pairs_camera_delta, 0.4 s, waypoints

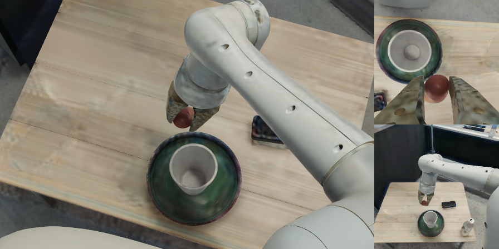R -8 -8 1112, -27 49 83, -93 -36 -9, 33. Camera 1289, 0 -35 -94

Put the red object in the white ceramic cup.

position x=+11 y=+26 z=-38 rotation rx=-12.1 ry=+5.5 rz=+9.0 grip=-33
